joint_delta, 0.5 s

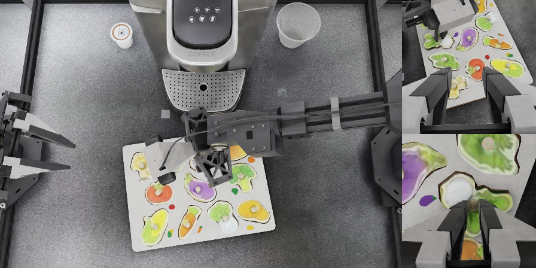R joints -1 24 7 -2 50 -23, 14 12 30, 2 15 -99, 92 38 8, 10. L joints -5 -64 62 -4 31 3, -30 218 241, -10 -87 -48, -99 11 1, 28. Camera -138 -1 792, 25 1 -97, 0 -100 -1

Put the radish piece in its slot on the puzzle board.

R509508488499504502519 L500500500500500500501
